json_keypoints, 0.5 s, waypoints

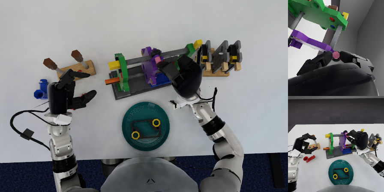R 344 -43 209, 69 72 -13, -6 23 97, 14, tips -11 72 123, -11 93 121, -48 41 56. L 296 163 189, 45 -84 -30, 74 17 65, 44, tips 11 50 125, 12 103 132, 47 35 55. Camera 155 15 692, 20 -1 -98, -3 -100 1
{"right": {"points": [261.8, -128.7, 224.3, 345.2, -46.7, 192.5, 343.1, -38.8, 225.2], "thumb": [-11.2, 71.5, 122.7], "index": [-11.3, 93.4, 120.5], "middle": [-48.2, 40.9, 55.8]}, "left": {"points": [242.3, 264.7, 224.6, 319.6, 168.6, 209.9, 272.2, 158.1, 168.4], "thumb": [11.0, 50.2, 125.1], "index": [11.8, 102.7, 132.4], "middle": [47.0, 35.1, 55.0]}}

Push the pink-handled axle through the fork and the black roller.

{"right": {"points": [267.3, -148.7, 222.1, 350.6, -65.6, 196.6, 349.5, -60.9, 216.0], "thumb": [-11.2, 71.4, 122.7], "index": [-11.5, 94.0, 120.7]}, "left": {"points": [242.2, 264.6, 224.6, 321.8, 169.1, 211.8, 269.9, 157.5, 166.4], "thumb": [10.9, 50.4, 125.1], "index": [11.7, 102.3, 132.4]}}
